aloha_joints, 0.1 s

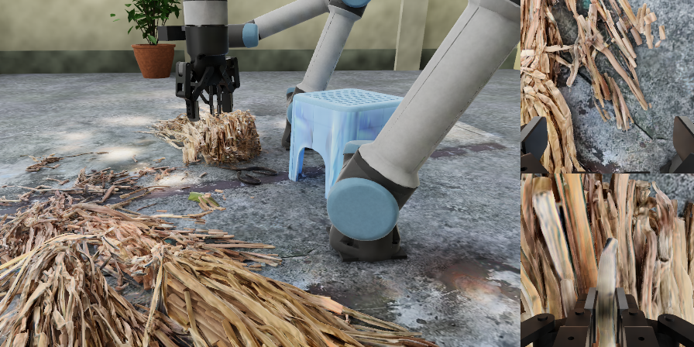R joints -188 -110 132 -110 -85 -104, 329 -271 172, -1 10 -100, 99 11 0, 11. L joints -205 -117 117 -89 -91 17, 323 381 299, -1 0 -100, -66 -75 1, 85. Camera 297 1131 455, -8 -93 -35, -100 9 0
[-3.572, -2.048, 2.046, -1.560, -1.580, 0.290, 1.00, -3.280, -1.925, 2.304, -1.923, -1.475, -1.822, 0.13]

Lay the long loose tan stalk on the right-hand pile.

[-3.572, -2.048, 2.046, -1.560, -1.580, 0.290, 1.00, -3.278, -1.908, 2.323, -1.957, -1.477, -1.820, 0.03]
